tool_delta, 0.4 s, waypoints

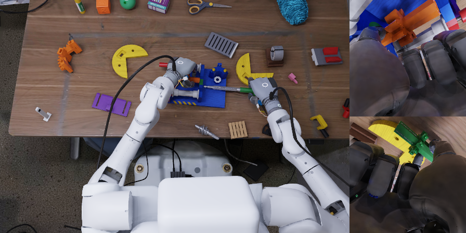R 310 1240 490, 1 97 26, -12 26 -96, 17, tips -54 -155 227, -53 -179 227, -25 -142 130, -7 -150 124, 12 -154 121. L 75 1201 523, 20 98 0, 8 -2 100, 17, tips -51 152 224, -52 178 226, -20 146 129, -1 148 123, 18 153 118. Camera 1279, 0 96 29, 100 0 0

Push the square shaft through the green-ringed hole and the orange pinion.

R500491494470501500483t500500500 L500500499500500500483i500500500
